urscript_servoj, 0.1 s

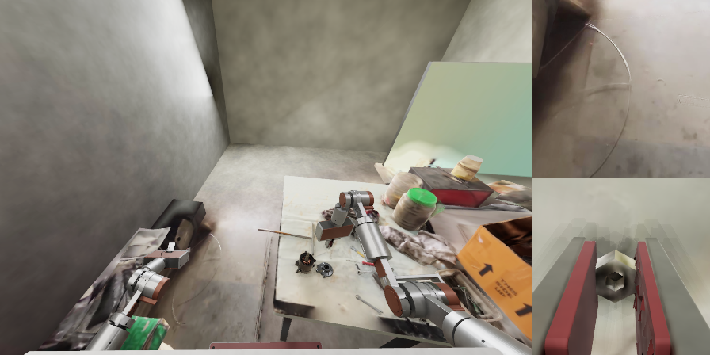R joints 137 -88 -93 -55 4 102 -9, 554 -304 17, -1 0 -100, 18 -98 0, 10. L joints -80 -89 103 -101 16 44 -18, 549 421 -15, 75 1 -66, -1 -100 -3, 84. Torso joints 84. Base. Camera 58 -2 801, 80 0 -61, -1 -100 0
servoj([2.3994, -1.5346, -1.6262, -0.9546, 0.0704, 1.7866, -0.1563]) # right
rq_move(224) # right
servoj([-1.3937, -1.5603, 1.8000, -1.7700, 0.2867, 0.7763, -0.3111]) # left
rq_move(0) # left
set_torso([0.084])
set_base([0.000, 0.000, 0.0000])

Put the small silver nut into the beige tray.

servoj([2.4135, -1.5342, -1.6261, -1.0022, 0.0704, 1.8494, -0.1563]) # right
rq_move(255) # right
set_base([0.000, 0.000, -0.0005])
